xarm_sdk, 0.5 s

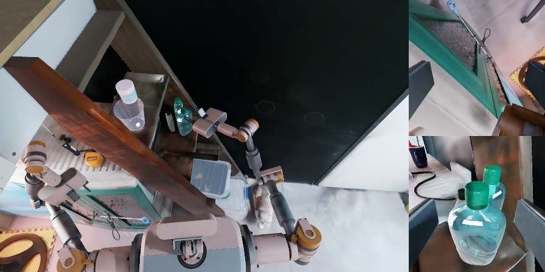R 598 -20 654, 67 69 -26, 72 -70 0, 64. L 266 481 561, 0 0 -100, -69 72 0, 78. Camera -82 -46 1490, 55 -3 -84, -8 -100 -2
right.set_servo_cartesian([597.6, -19.9, 653.9, 179.0, -75.1, 46.8])
right.set_gripper_position(697)
left.set_servo_cartesian([265.9, 481.5, 560.8, 179.9, 0.2, -136.2])
left.set_gripper_position(849)

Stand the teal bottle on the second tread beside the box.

right.set_servo_cartesian([630.8, 12.7, 639.3, 181.5, -74.9, 43.9])
right.set_gripper_position(640)
left.set_servo_cartesian([265.8, 481.5, 561.0, 179.9, 0.2, -136.2])
